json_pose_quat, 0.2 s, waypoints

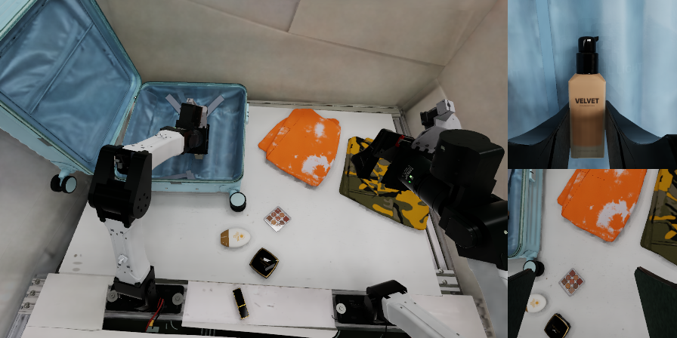R 249 -229 361, 88 18 -45, 4 -95 -31, 95. L 489 230 52, 64 -2 -77, -3 -100 -1, 28. Camera -91 23 840, 54 1 -84, 5 -100 2
{"right": {"position": [0.249, -0.229, 0.361], "rotation": [0.146, -0.848, 0.064, -0.506], "gripper": 0.095}, "left": {"position": [0.489, 0.230, 0.052], "rotation": [0.002, 0.940, -0.018, 0.339], "gripper": 0.028}}

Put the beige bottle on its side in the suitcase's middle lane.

{"right": {"rotation": [0.147, -0.848, 0.064, -0.506]}, "left": {"position": [0.497, 0.232, 0.044], "rotation": [-0.003, 0.932, 0.002, 0.363], "gripper": 0.012}}
